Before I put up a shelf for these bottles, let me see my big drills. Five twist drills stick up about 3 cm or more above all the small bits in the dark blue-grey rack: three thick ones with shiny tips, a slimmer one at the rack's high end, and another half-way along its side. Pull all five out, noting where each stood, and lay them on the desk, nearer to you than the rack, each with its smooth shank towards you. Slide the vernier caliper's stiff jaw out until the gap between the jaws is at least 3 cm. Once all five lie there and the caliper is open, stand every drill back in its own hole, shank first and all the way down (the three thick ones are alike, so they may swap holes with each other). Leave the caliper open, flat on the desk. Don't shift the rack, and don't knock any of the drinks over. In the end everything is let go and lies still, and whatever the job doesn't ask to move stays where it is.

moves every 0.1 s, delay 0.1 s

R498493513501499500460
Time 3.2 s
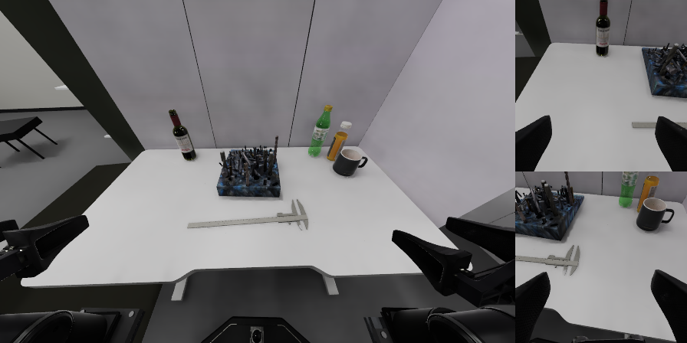C543 R566558276483551584598500520100 L419553277497551586600496506099

R496485526502498501460
R496484525503498501460
R494481530505498502471
R493479535505499501484
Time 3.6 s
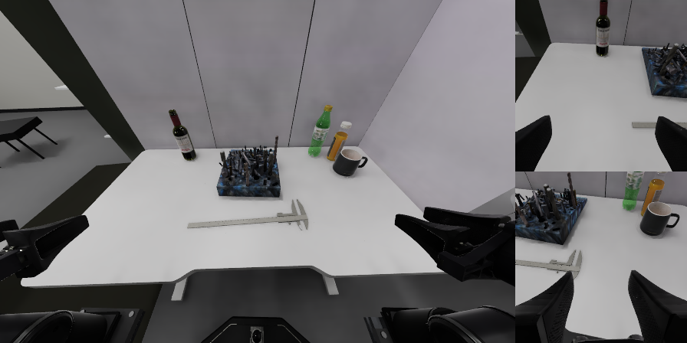C543 R565556283481552583597501522043 L419553277497551586600496506099

R491477541506498501495
R493481531506499501500
R491483531506498501500
R488485535506498501500
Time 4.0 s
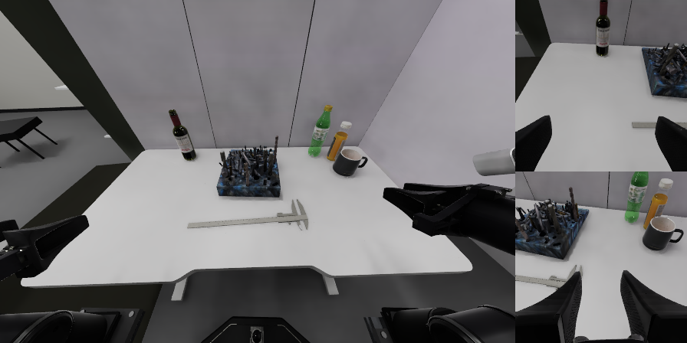C543 R562552294479549585597501524038 L419553277497551586600496506099

R485484541506497501500
R490485531506499502500
R488488531506499501500
R485492535505498501500
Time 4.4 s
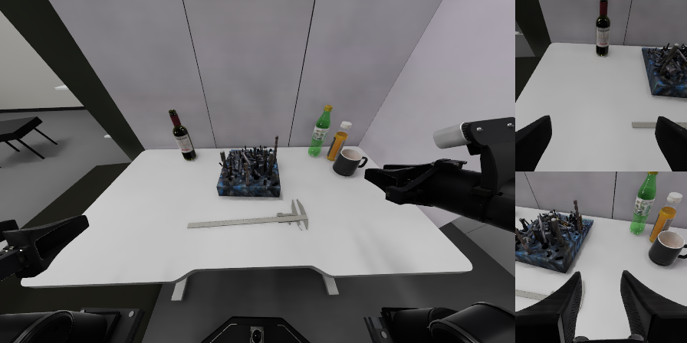C543 R558550304476546585596501527038 L419553277497551586600496506099

R481492541506497502500
R486491531506497502500
R484493530506497501500
R480497532506496501500
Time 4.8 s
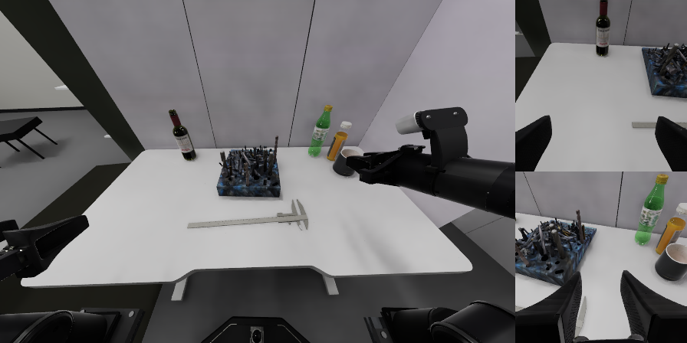C543 R553551314473544586595501530038 L419553277497551586600496506099

R477500537506496501500
R483497528506497501500
R481499527506497502500
R477503529506497502500
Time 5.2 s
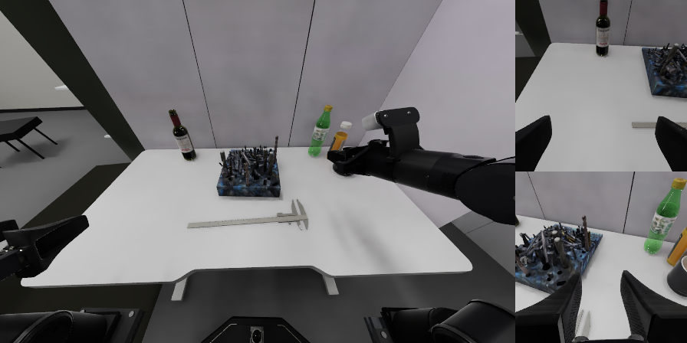C543 R547554324469542585594501533038 L419553277497551586600496506099

R473505533507496502500
R481502525506497501500
R480504522506497502500
R476508523506496502500
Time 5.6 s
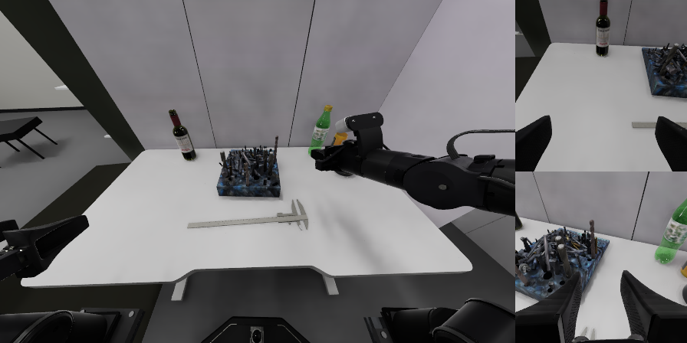C543 R540559332466539585593500537038 L419553277497551586600496506099

R471514526506495502500
R478507519505496502500
R477509517506496502500
R474513516506496503500
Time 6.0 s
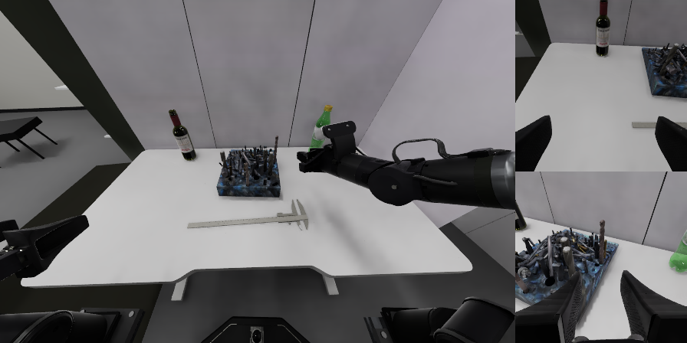C543 R533565338462537585591500541038 L419553277497551586600496506099

R471517517506495503500
R478511514505497503500
R481508511505497503500
R483507508505497502500
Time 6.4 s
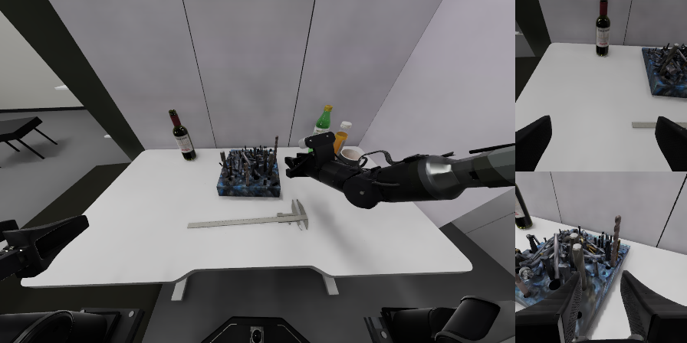C543 R526573341458534584589499545038 L419553277497551586600496506099

R484508507504497502500
R486506506504498502500
R488503506504498502500
R489501505504498502500
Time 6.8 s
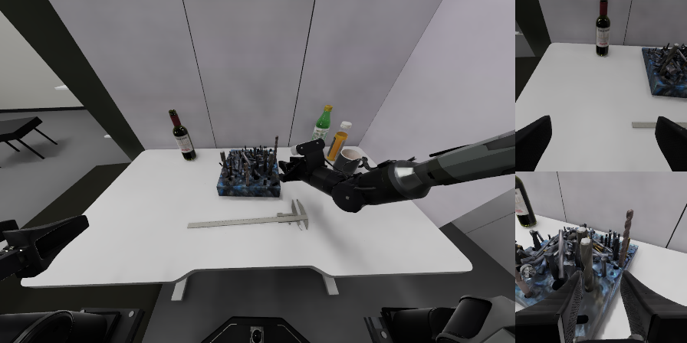C543 R522577342455532583588499547038 L419553277497551586600496506099

R491500505503499502500
R491500504503499502500
R491500504503499502500
R492501505503499502500
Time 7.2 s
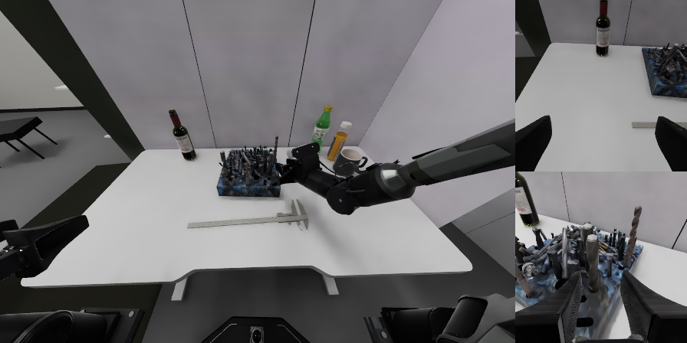C543 R519579343454531583587499549038 L419553277497551586600496506099

R494498505503499502500
R496496504503499502500
R497494503502500502500
R497494503
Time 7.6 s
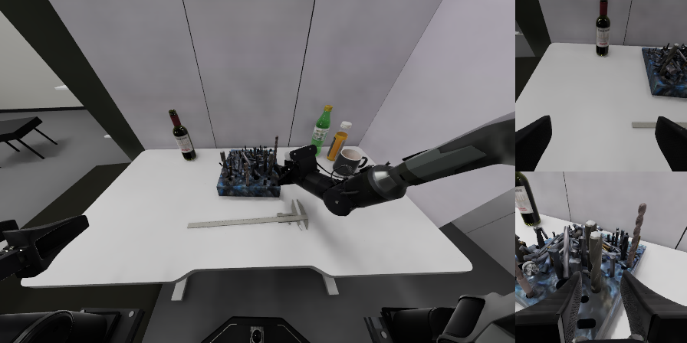C543 R518580343453531583587499549038 L419553277497551586600496506099

R498495503
R498495503
R498496503
R499497502
hold
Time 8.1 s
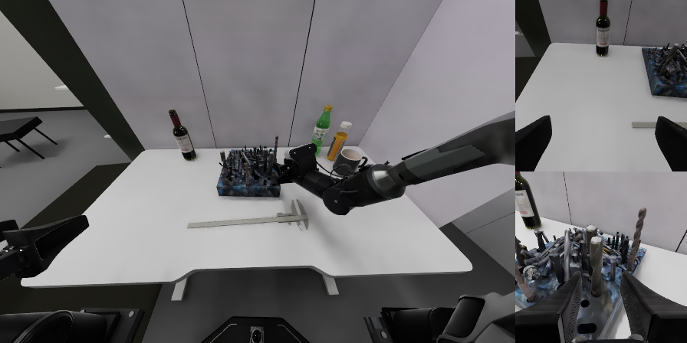C543 R518579344453529583587499549038 L419553277497551586600496506099

hold
hold
R494503508500500500495
R489505515500499501495
R487506517
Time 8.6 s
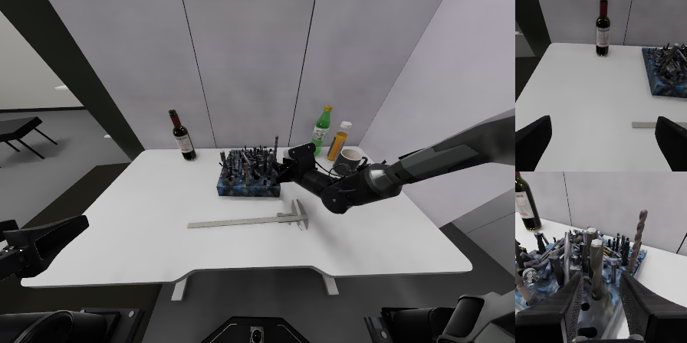C543 R516580346453528583587500549034 L419553277497551586600496506099

R489506515
R490505511
R494504506
R495506504
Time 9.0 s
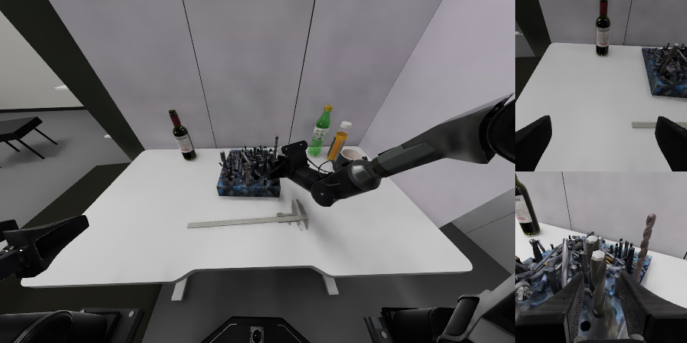C543 R513581351452527584587501550033 L419553277497551586600496506099

R496507505
R496508505
R496507505
R496507505
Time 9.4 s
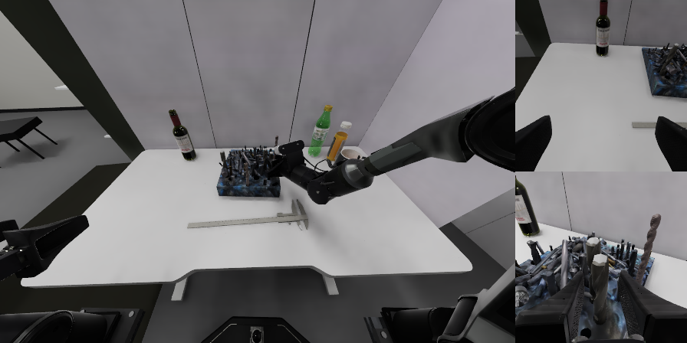C543 R512582353452527584587501550033 L419553277497551586600496506099

R497507505
R498506502
R499505500
R500504499
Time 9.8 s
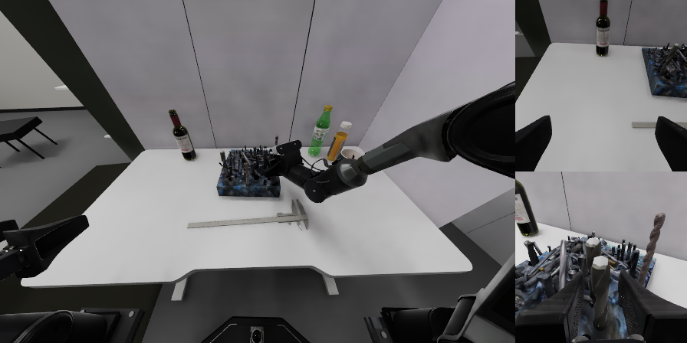C543 R511583354452527584587501550033 L419553277497551586600496506099

R500503499
R500503499
R500503499
hold
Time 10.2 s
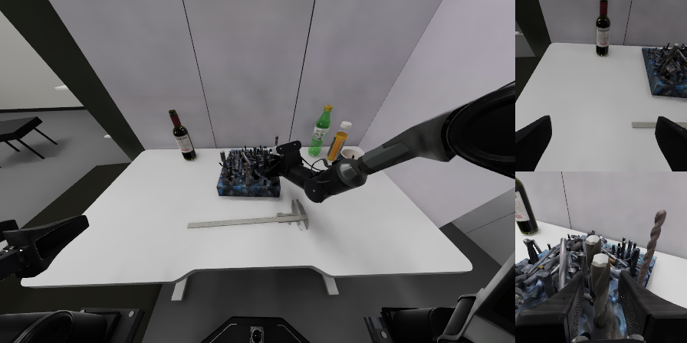C543 R511583354452528583587501550033 L419553277497551586600496506099

hold
hold
hold
R500499500500500500468
R500499500500500500468
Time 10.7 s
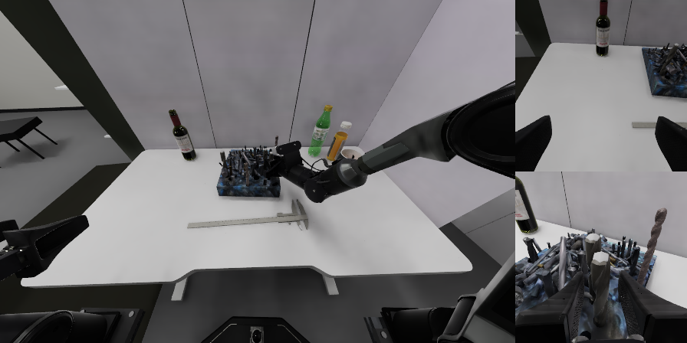C543 R511584354452529583587501550018 L419553277497551586600496506099

R500500500500500500483
R500499500500500500486
R500499500500500500486
R500500500500500500486
R500488500
R500477500
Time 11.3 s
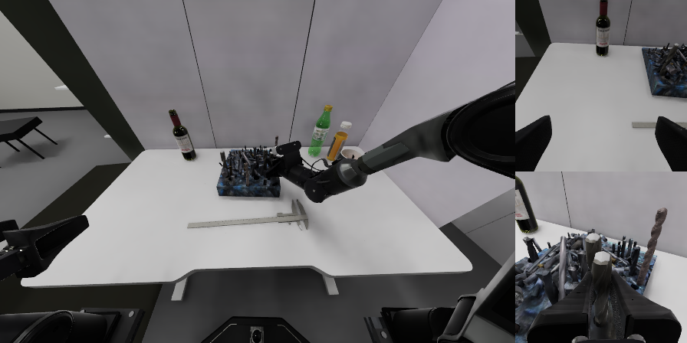C543 R511584354452529583587501550016 L419553277497551586600496506099

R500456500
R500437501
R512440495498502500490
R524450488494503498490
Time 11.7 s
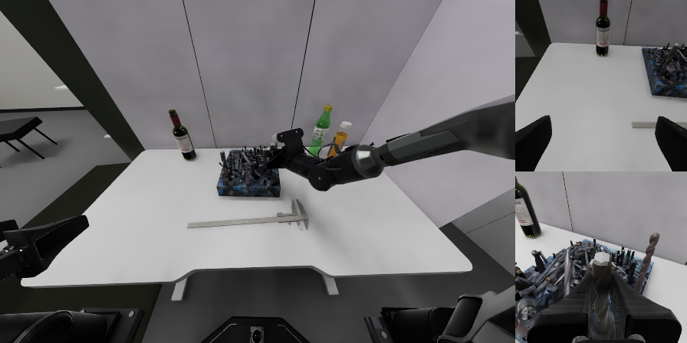C543 R511570353452532582586501550016 L419553277497551586600496506099

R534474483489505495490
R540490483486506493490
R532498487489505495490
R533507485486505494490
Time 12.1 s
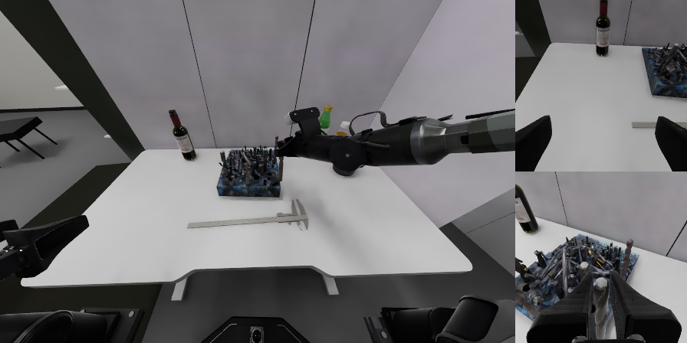C543 R521563348458545579589501546009 L419553277497551586600496506099

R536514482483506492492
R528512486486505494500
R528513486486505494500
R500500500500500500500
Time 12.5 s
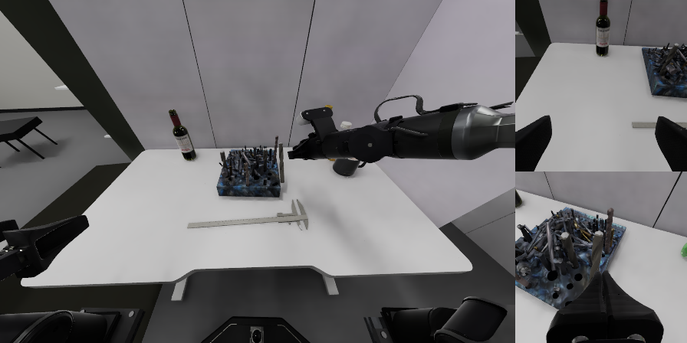C543 R530567343466561572591501542000 L419553277497551586600496506099

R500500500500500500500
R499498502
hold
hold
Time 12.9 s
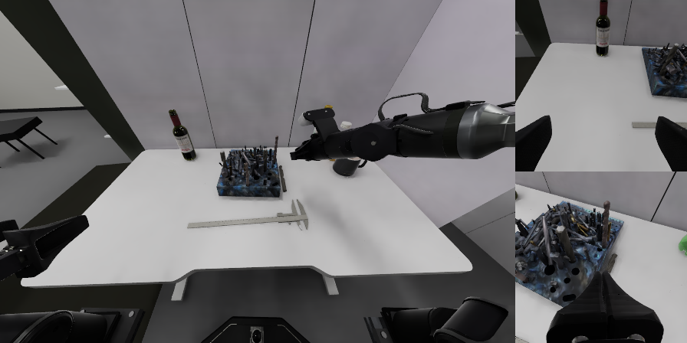C543 R531567343466561572591501542000 L419553277497551586600496506099

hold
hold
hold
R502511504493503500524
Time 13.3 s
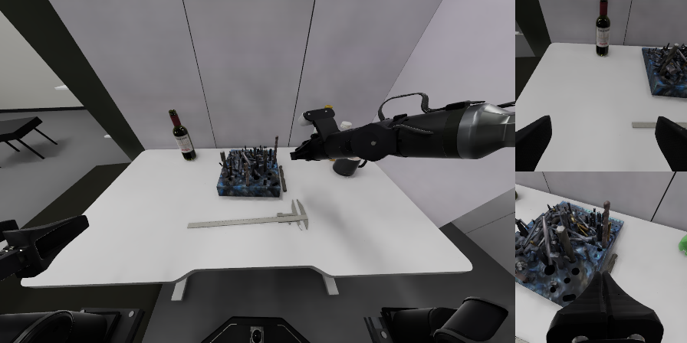C543 R531567343466561572591501542000 L419553277497551586600496506099

R503522507485506501524
R503529508479508501516
R505530507477509502500
R504529505477510502500
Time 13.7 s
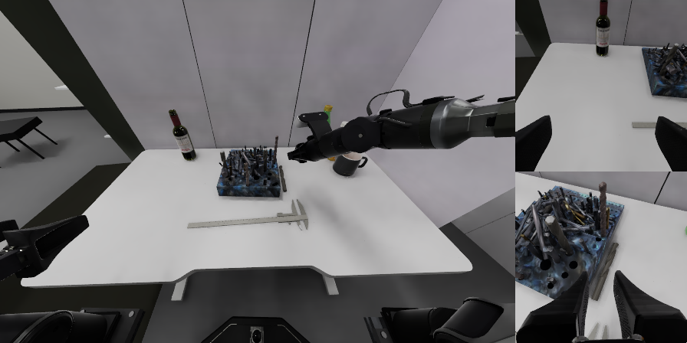C543 R531574345471573561593507536024 L419553277497551586600496506099

R504527505477510502500
R503527504477510502500
R503526504477509502500
R502526503476509503500
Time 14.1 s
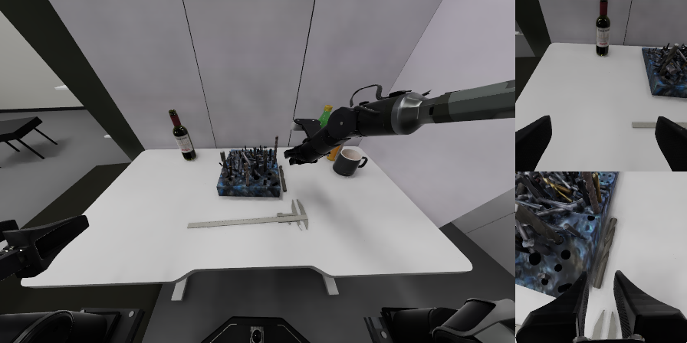C543 R532583347475586544596516523024 L419553277497551586600496506099

R501526502476509503500
R500528501476509503500
R499527501477508503500
R500520500484506502500
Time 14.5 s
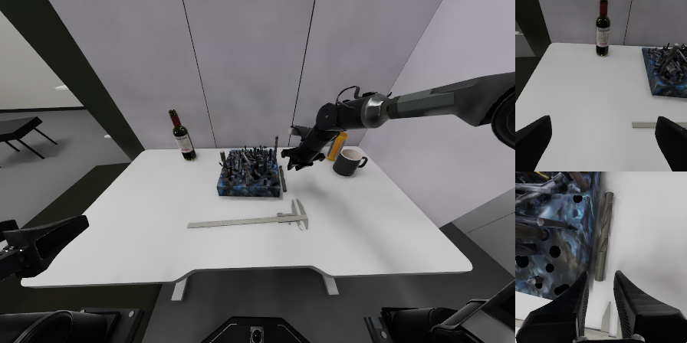C543 R531592348476594523597522510024 L419553277497551586600496506099

R499516499489504501500
R499514500492503501500
R498513500493503501500
R499512500494503501500
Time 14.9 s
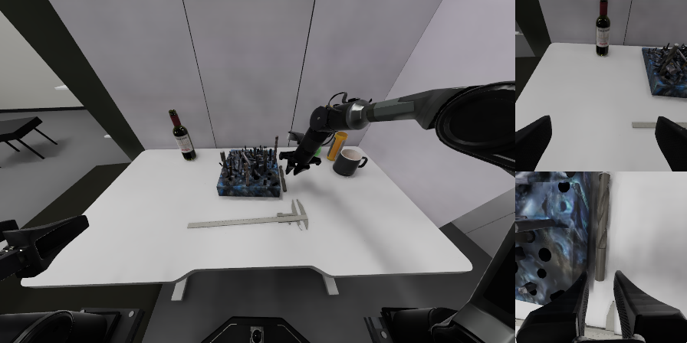C543 R530597349476596514597524505024 L419553277497551586600496506099

R499511500495503501500
R500510500496502501500
R500509500496502501500
R500509500495502501500
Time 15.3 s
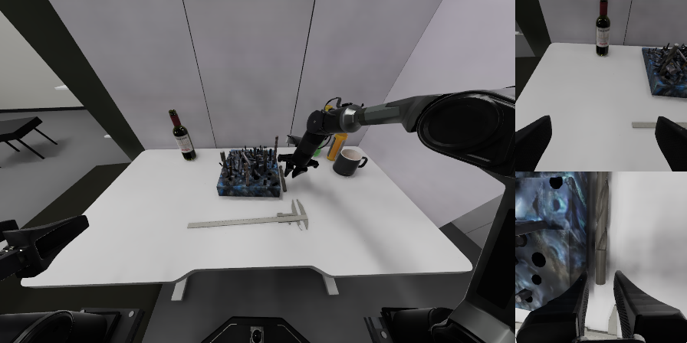C543 R530600349475596511597525502024 L419553277497551586600496506099

R500506500496502500500
R501503499497502500500
R502501498
R502501499
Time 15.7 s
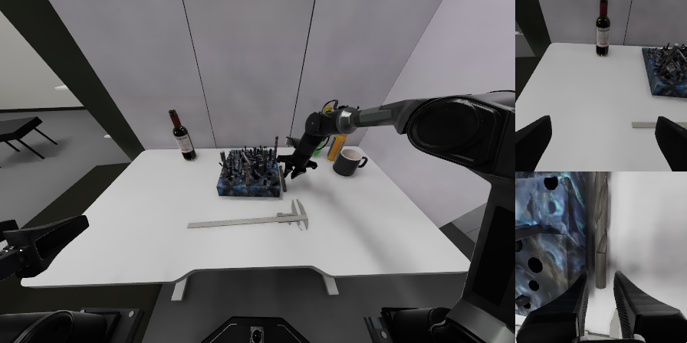C543 R529601349475596509597525501024 L419553277497551586600496506099

R502501499
R502501499
hold
hold
hold
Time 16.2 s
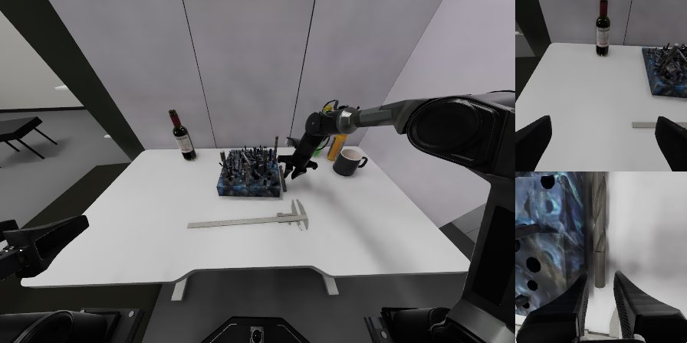C543 R530602349475597508597525500024 L419553277497551586600496506099

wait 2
R496510500
R494518500499500500500
R493522499498499500500
R493521500
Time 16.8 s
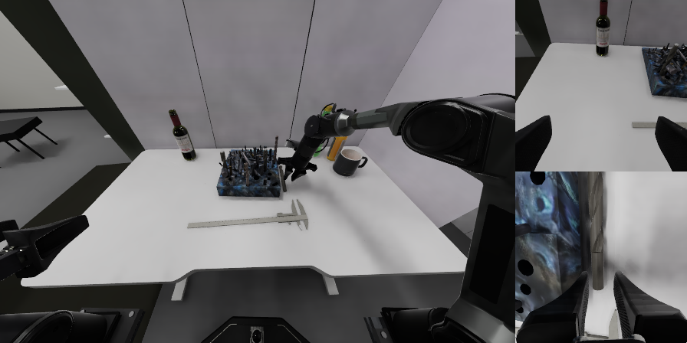C543 R530606348476597506597524499024 L419553277497551586600496506099

R493514501
R492510502
R493509501
R493510501
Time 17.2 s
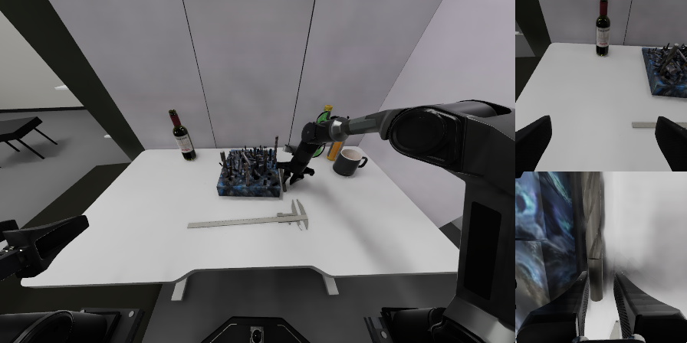C543 R529610349476597505597524498024 L419553277497551586600496506099

R493510501
R494510500
R494510500
R495508500
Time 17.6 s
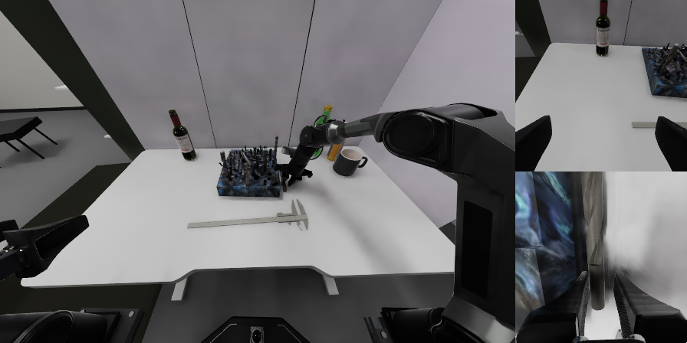C543 R528613349475597506597525497024 L419553277497551586600496506099

R496506499
R496504499
R496503499
R496503499
R496503499
R497503499
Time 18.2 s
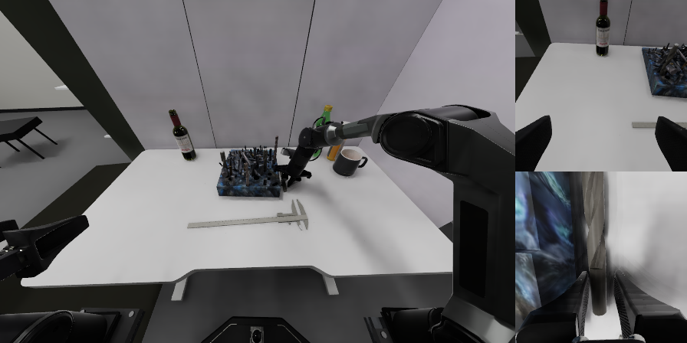C543 R527614350475597506597525498024 L419553277497551586600496506099

R498503498
R500502497
R500502497
R500502497
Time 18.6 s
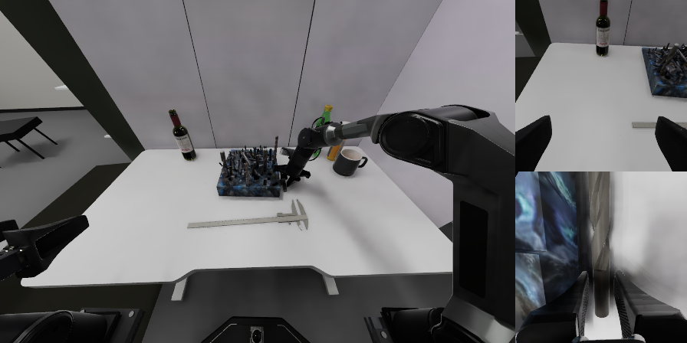C543 R527614350475597507597525499024 L419553277497551586600496506099

R500502497
R500502498
R500502498498500500476
R500502498498500500476
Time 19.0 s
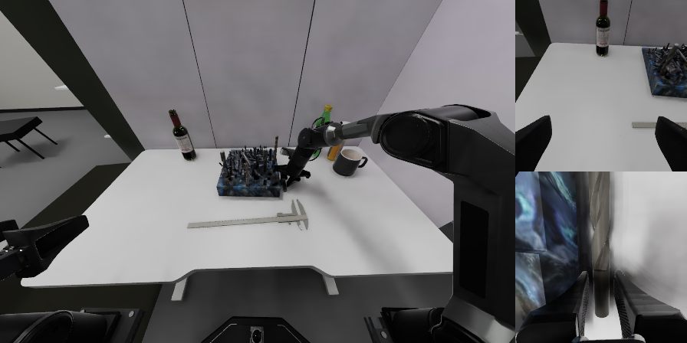C543 R527614350475597507597525499016 L419553277497551586600496506099

R500501498499500500486
R500501499499500500486
R501501499499500500486
R503490498
R506479498
R520469485499502499490
R533460474500503498490
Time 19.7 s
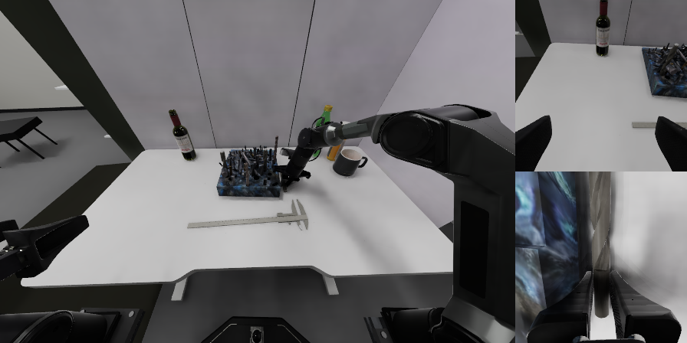C543 R527612346476597503597524499016 L419553277497551586600496506099

R538462473504502497490
R538468478506501496490
R535475480507498495490
R524480493507498496490
